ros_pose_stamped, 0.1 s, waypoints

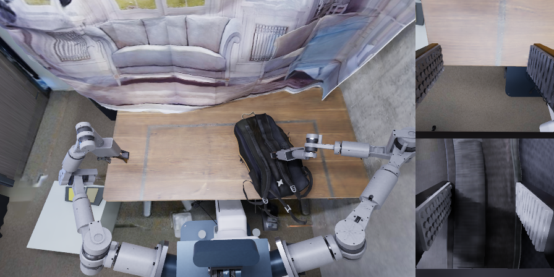R 466 -335 132, 40 11 -91, 23 -97 -2, 51. L 391 451 289, 0 0 -100, 0 -100 0, 67. Camera 6 36 1322, 42 0 -91, -3 -100 -1
right_pose: {position: {x: 0.4659, y: -0.3349, z: 0.1322}, orientation: {x: -0.971, y: -0.110, z: -0.207, w: 0.035}}
right_gripper: {position: 0.0510}
left_pose: {position: {x: 0.3914, y: 0.4508, z: 0.2890}, orientation: {x: 1.000, y: -0.001, z: -0.002, w: 0.002}}
left_gripper: {position: 0.0670}

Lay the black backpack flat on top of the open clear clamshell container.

right_pose: {position: {x: 0.4657, y: -0.3347, z: 0.1281}, orientation: {x: -0.970, y: -0.115, z: -0.210, w: 0.040}}
right_gripper: {position: 0.0093}
left_pose: {position: {x: 0.3915, y: 0.4508, z: 0.2893}, orientation: {x: 1.000, y: 0.000, z: -0.001, w: 0.002}}
left_gripper: {position: 0.0698}
